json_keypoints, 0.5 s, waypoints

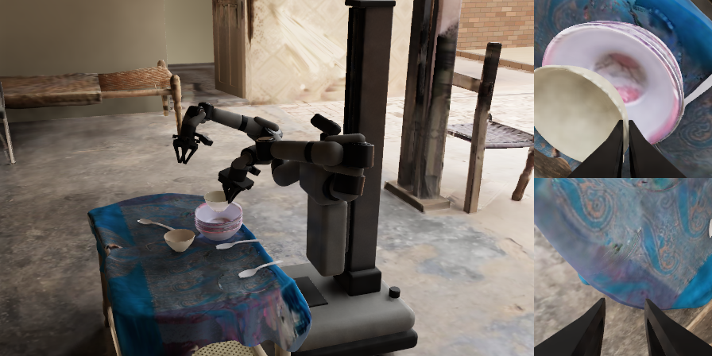R 474 -360 154, 27 27 -92, 66 65 38, 31. L 388 41 138, 22 -26 -94, -59 73 -34, 4. Base. Camera 786 1734 846, -28 -90 -34, -96 30 0
{"right": {"points": [440.7, -392.0, 264.9, 456.7, -376.6, 144.3, 490.4, -343.8, 163.7]}, "left": {"points": [362.3, 71.9, 251.2, 381.3, 50.1, 134.1, 395.6, 32.4, 142.2]}, "base": [0.0, 0.0, 0.000]}

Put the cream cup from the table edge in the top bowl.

{"right": {"points": [441.6, -393.5, 265.0, 455.7, -377.3, 144.1, 490.2, -343.5, 163.9]}, "left": {"points": [362.1, 71.8, 248.9, 382.5, 48.5, 132.6, 394.4, 33.8, 139.3]}, "base": [-0.1, -0.1, 0.000]}
